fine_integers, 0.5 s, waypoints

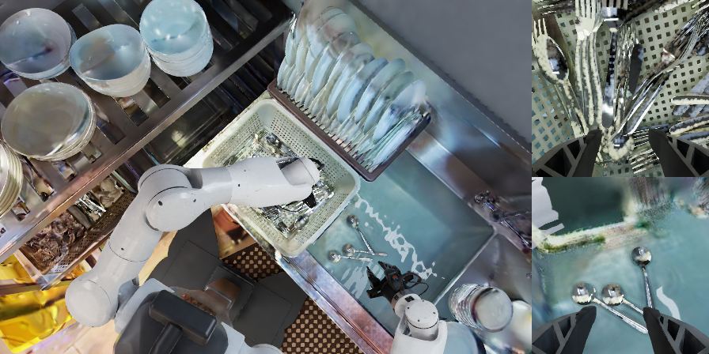R 352 -427 182, 38 45 -81, 77 -64 0, 41. L 468 -103 271, 15 -9 -98, 53 85 0, 39. Camera 233 -88 1367, 19 9 -98, 45 -89 0
35236,-42680,18156,-24967,-11736,-8196,4088,46799,-10334,27143,8200,28558,-716,3886

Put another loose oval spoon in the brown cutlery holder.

35234,-42687,18156,-24971,-11735,-8194,4008,45687,-8755,24070,9710,28581,-571,1742
